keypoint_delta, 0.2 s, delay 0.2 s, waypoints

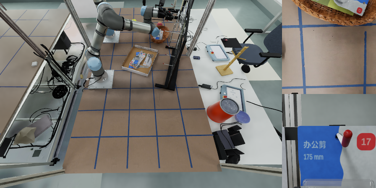R 314 514 1051, 96 -1 -26, -26 0 -96, 82. L 26 643 1484, 0 100 0, 1 0 -100, 87. Camera 997, -1 87 48, 100 1 0

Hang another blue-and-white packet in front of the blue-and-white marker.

R508501496490500463512500541 L500500500
